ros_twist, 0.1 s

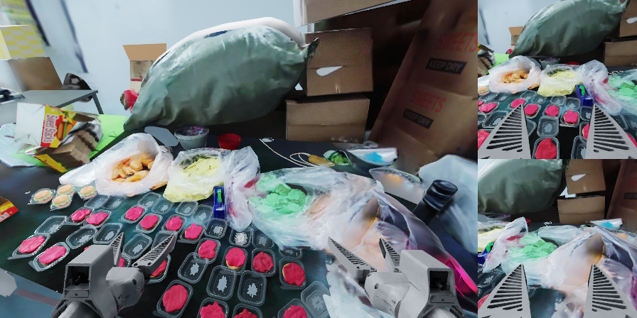R 346 -269 214, 93 -2 -36, -2 -100 1, 119. L 348 262 223, 94 0 -34, 0 -100 0, 119. Base. Camera 47 26 659, 84 1 -54, 1 -100 0

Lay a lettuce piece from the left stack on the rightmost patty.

right_twist: {linear: {x: 0.000, y: 0.000, z: 0.000}, angular: {x: 0.00, y: 0.00, z: 0.00}}
right_gripper: {position: 0.119}
left_twist: {linear: {x: 0.000, y: 0.000, z: 0.000}, angular: {x: 0.00, y: 0.00, z: 0.00}}
left_gripper: {position: 0.119}
cmd_vel: {linear: {x: 0.048, y: 0.013}, angular: {z: 0.00}}
